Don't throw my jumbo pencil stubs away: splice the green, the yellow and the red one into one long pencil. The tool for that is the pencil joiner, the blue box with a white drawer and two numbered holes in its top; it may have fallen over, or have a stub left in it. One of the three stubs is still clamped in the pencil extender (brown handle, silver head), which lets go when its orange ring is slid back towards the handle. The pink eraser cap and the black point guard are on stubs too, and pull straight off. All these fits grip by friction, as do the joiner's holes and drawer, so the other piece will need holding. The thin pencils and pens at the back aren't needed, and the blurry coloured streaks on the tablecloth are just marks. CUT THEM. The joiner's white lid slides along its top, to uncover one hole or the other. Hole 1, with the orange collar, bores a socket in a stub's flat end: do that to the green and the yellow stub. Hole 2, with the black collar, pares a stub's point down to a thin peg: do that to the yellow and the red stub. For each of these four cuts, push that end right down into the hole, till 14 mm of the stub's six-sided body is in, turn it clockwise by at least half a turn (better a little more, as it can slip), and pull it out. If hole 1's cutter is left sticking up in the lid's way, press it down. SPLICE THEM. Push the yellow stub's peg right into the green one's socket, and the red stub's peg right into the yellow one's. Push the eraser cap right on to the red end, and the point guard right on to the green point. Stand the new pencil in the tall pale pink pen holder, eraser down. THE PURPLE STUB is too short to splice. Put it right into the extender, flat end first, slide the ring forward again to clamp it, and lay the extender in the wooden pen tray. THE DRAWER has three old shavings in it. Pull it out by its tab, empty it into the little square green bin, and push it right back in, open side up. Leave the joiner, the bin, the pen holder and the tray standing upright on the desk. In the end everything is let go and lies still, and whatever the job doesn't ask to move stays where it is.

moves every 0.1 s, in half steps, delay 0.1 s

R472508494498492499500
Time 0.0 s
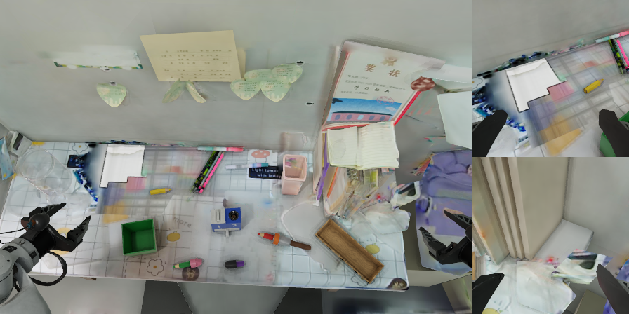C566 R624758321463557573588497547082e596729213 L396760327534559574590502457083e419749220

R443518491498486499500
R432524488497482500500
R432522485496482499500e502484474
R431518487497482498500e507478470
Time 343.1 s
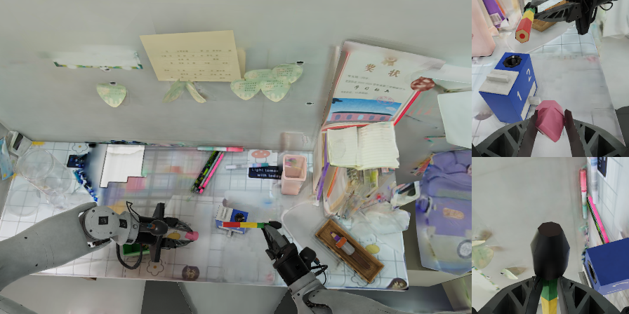C566 R517775322447503585479596483013e605717247 L473776314582556504499509400025e381684267

R490498500 L514488508497498483490
R491500499e498510489 L508492506498498489490
R493500500e498510489 L509492504497498490490
R494500498 L511488505498498489490
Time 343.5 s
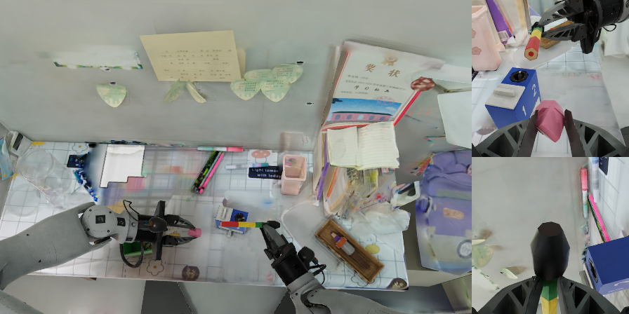C566 R516775322447503585479596484013e605718246 L475774315588548505502507400025e382686269

R492498497 L511490505498500489490
R490498497499500502490 L508492506498500489490
R491500499 L510492507497498490490
R493500500 L509494504499498492490
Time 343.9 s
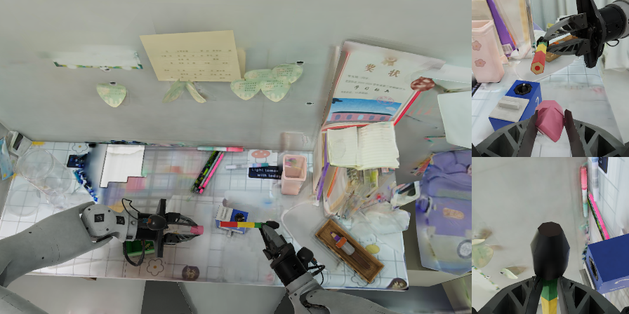C566 R515774322447503585479596483013e604718246 L476771317591541505503506400025e383687271

R494500498 L508492503499500492490
R494500498 L506494505497500493490
R494500498 L506494505497500493490
R494500498 L506492505499498492490
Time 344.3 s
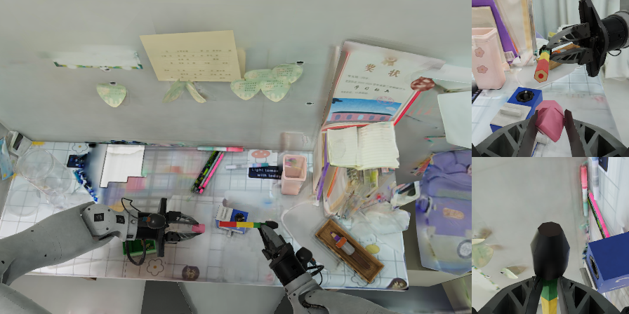C566 R515774322448503585479596483013e604718246 L478770317593536505504505400025e383688272

R493500500 L506492505499498492490
R493500500 L508492503499500492490
R496500499e497508490 L509492504499500492490
R496500499e498508489 L508494506497498493490
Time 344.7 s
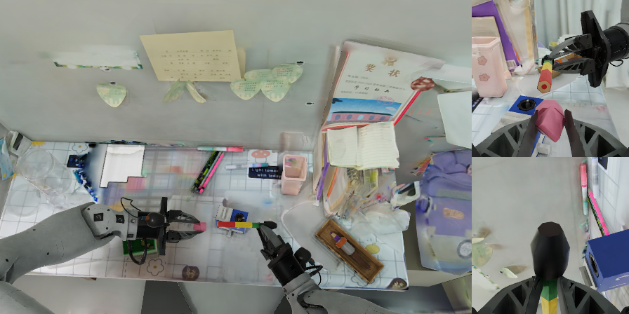C566 R514774322447503585479596483013e604719246 L479769318595530505505504400025e384690273

R497500498 L506494505497498493490
R496498499 L508492503500500493490
R496498499 L506496502
L503498502
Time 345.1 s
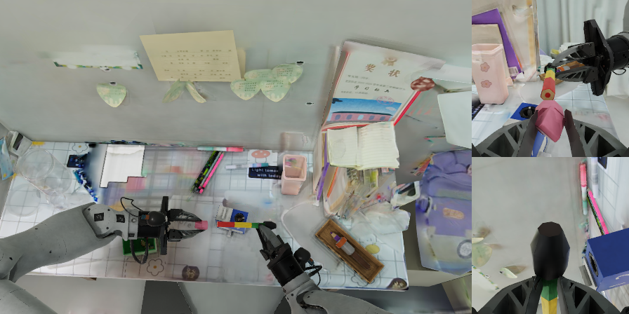C566 R513774322448504585479596483013e604720245 L480768319596526506505503400025e385691274

hold
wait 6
L504498501
L507498500498502499490
L510498500
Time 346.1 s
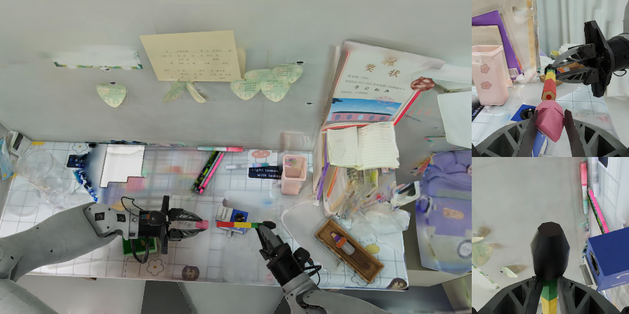C566 R513774322447503585479596483013e604720245 L480767319597525506505503400025e385691274

L509500501
L509500501
L509500501498502499490
L510500500
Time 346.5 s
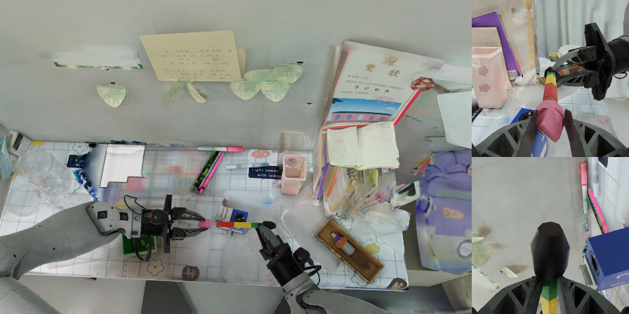C566 R513774322447503585479596483013e604720245 L482767319597525505504502400025e386691275

L507500500
L507500500
L510502500
L511502498
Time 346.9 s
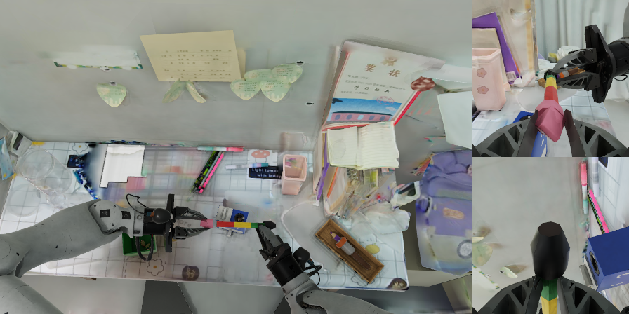C566 R513774322447503585479596483013e604720245 L484767320597525504504502400025e387691276

L507502497
hold
hold
hold
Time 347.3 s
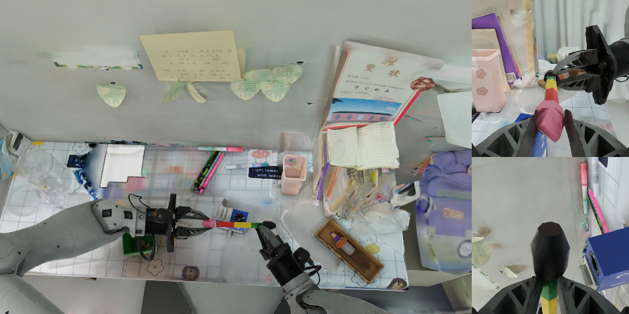C566 R513774322447503585479596483013e604720245 L485767320597524504504502400025e387692277

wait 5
L501500498
L503502500
L506502499
L506502499
L504500501
L507500500
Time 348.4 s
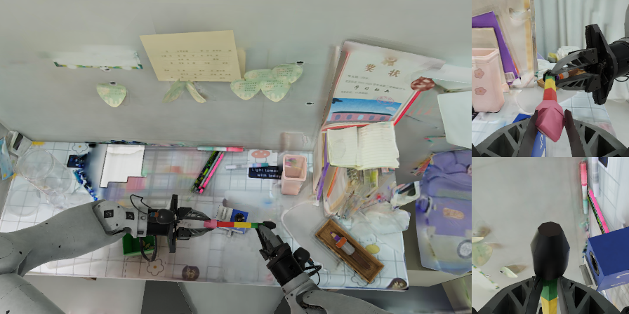C566 R513774322447503585479596483013e604720245 L486767319597525504504501400025e388692277

L509502501
L508502499
L507502500
L507502500
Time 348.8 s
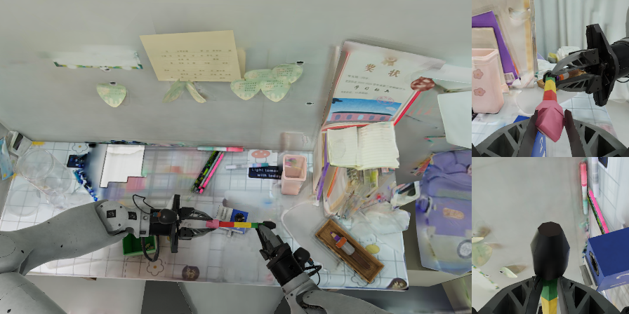C566 R513774322448503585479596483013e604720245 L487768320597525504504502400025e388692278

L510502500
L508502499
L508502499
L510502500
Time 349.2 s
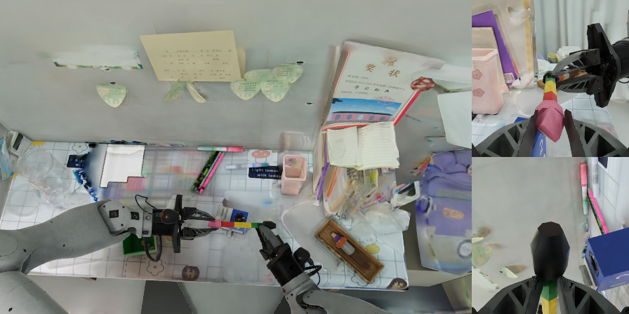C566 R513774322448503585479596483013e604720245 L488768320597525504504502400025e389693279

L507500500
hold
hold
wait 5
L501500498500502500520
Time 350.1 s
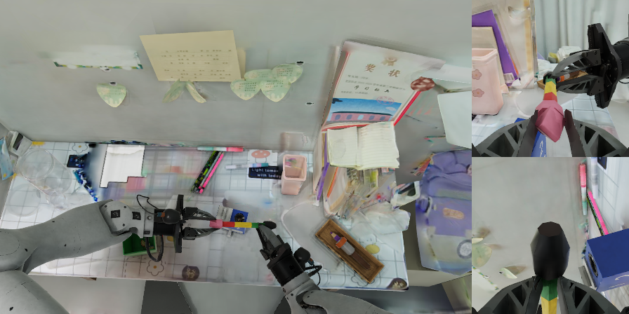C566 R513774322448504585479596483013e604720245 L489768320597525504504502400025e389693279

L501500498500502500520
L502500501500500500515
hold
hold
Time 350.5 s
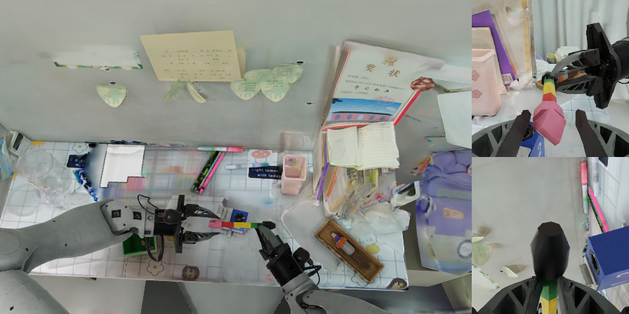C566 R513774322447503585478596483013e604720245 L490768319597525503503501400044e389693279

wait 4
L487496501
L476494500
L469492502
L467492501
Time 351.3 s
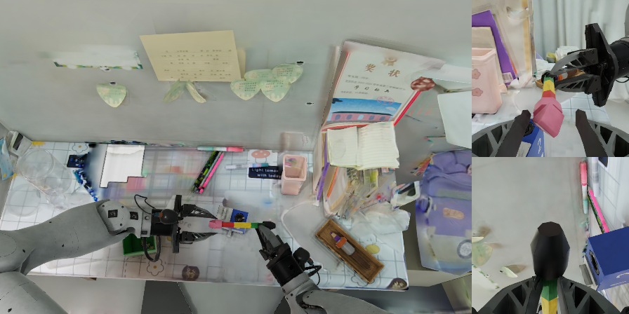C566 R513774322447503585479596483013e604720245 L487768319597525503503501400044e388692278

R499488502 L476494502
R499476504 L488496503
R500468507 L494496501
R500468507 L494496501
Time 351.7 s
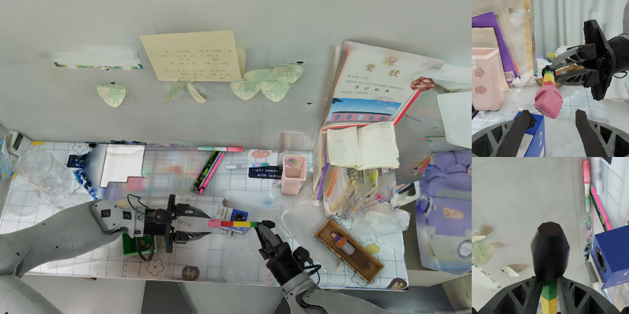C566 R512771322447504585478596483013e605718244 L484767319597525503503501400044e387692276

R500468507 L493496500
R500470507 L493498500
R500470507 L493498500
R501470506 L494498501
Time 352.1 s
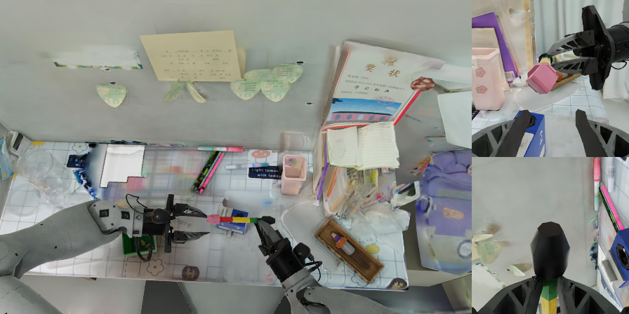C566 R512766323447504585478596483013e606716244 L483767319597525503503501400044e386691276

R500470507 L494498501
R500470507 L497498500
R500468507498498499490
R500468507
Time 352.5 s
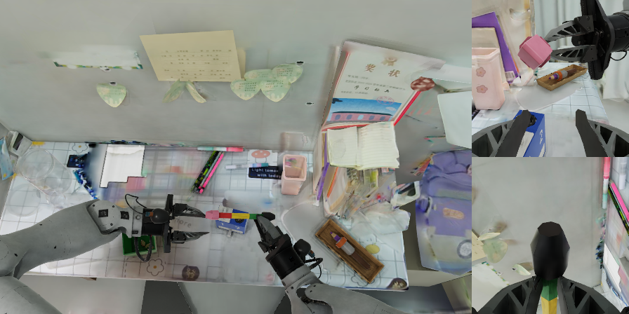C566 R512760325447504585479596482013e607713244 L482767319597525503503501400044e386691276

R499466509500498497490
R497468508
R499468509501498498490 Le496508492
R500476507 Le496508492
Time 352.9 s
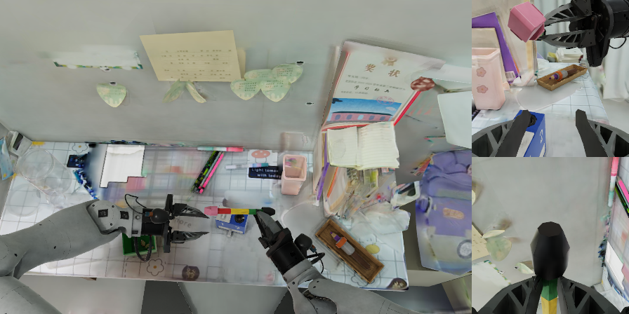C566 R511754326446506584480596481013e609709243 L482766320597525504503502400044e386691275

R500476507498496496490
R498472506496494495490
R499464509499494494490
R497468510499492494490
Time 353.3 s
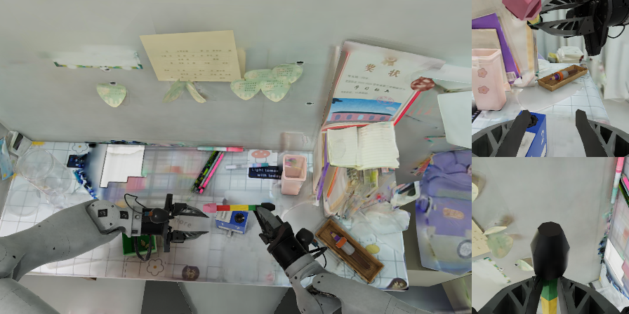C566 R511750327443509582484596478013e611705243 L482766320597525504504502400044e386692275

R497468510497492493490
R499468512497494493490
R498472506
R498474506498494496490
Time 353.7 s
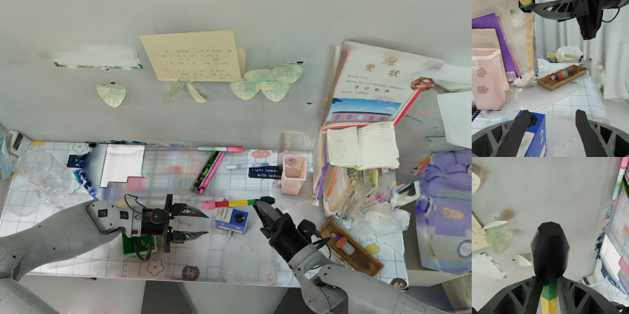C566 R510744329440513579489596476013e612701242 L482766319597525504503501400044e386692275

R497476508497492493490
R498466513499492492490
R497468510496490492490
R497464510497490493490
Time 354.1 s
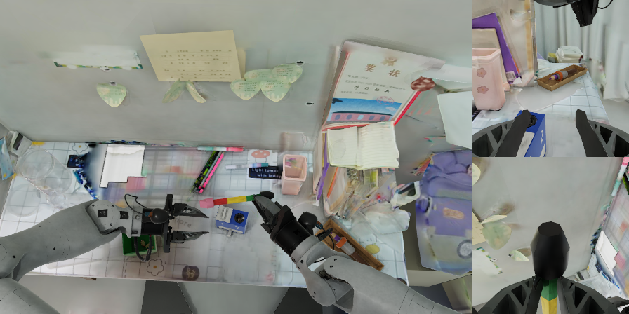C566 R509740330436519575495596472013e613697241 L482766319597525504503501400044e386692275

R499466512499492492490
R499476509501496496490
R499488504516494485490 L492490501
R500498500527490470490 L483482503
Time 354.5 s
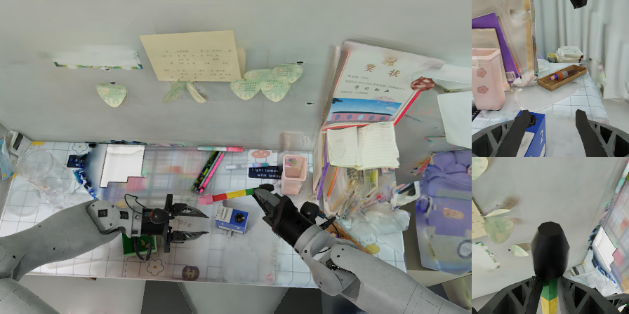C566 R508735332433522571503596473013e613695240 L482766319597525503503501400044e385692274

R503502500529490467490 L479476509
R503500500531490468490 L480476510502500501500
R503502500527492470490 L485472511
R504502501524494473490 L486468512
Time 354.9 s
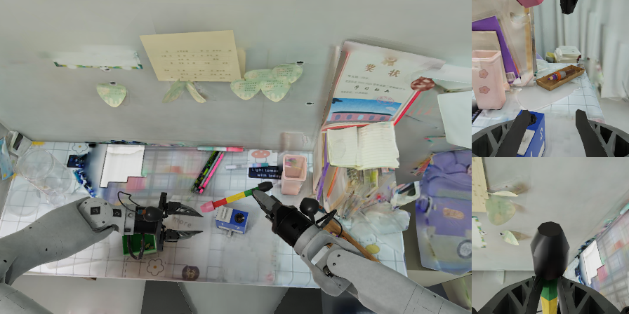C566 R508735332433522571527596495013e613695240 L478763319597526502502501400044e383690271

R503500500523492475490 L486468512502500501500
R501502498524492473490 L487470511
R502502501524492473490 L489468512502500501500
R502502501513496485490 L493478510
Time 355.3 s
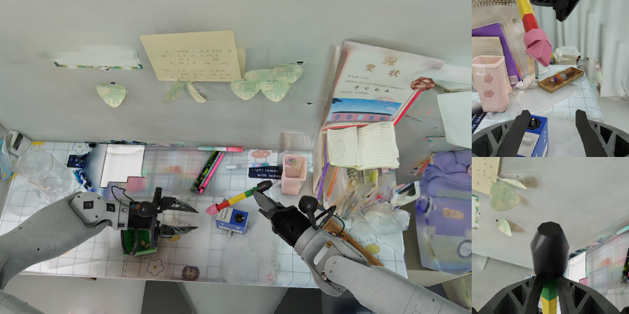C566 R508735332433522571545588515013e613694240 L476758320596527502502501400044e382688269

R500502500513496485490 L495476511
R501502498521494478490 L494474508499500502500
R498500499522492476490 L493468513
R500500500522492476490 L493464513502500501500
